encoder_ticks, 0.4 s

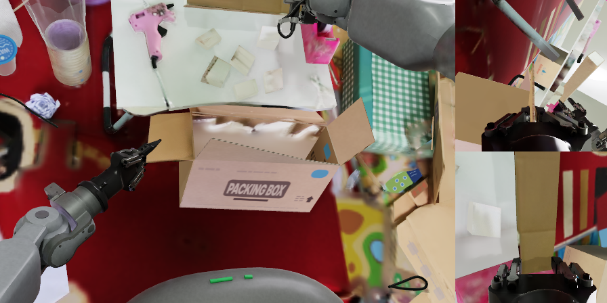R joints 28 85 -119 37 58 -24 -20, 796 -203 282, 57 -16 -81, 82 -1 57, 44. L joints 52 -49 19 -67 -146 31 21, 481 127 189, 67 -71 -21, 48 20 85, 8. Camera 140 201 1079, 33 -23 -91, -8 -97 22
2364,3014,699,2472,2704,1770,1818,44,2644,1493,2261,1286,388,2401,2291,8

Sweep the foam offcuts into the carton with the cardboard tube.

2355,3015,701,2461,2706,1772,1819,29,2627,1498,2261,1277,347,2401,2232,0
